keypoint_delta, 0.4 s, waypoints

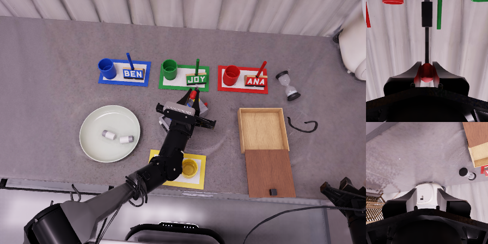R 407 570 50, 42 64 65, -84 0 54, 35. L 34 590 305, 32 7 94, -95 0 32, 16. Camera 762, 1 94 35, 100 -1 0

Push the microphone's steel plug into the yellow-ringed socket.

R501498501502503497494503502 L502513501514500494484501504
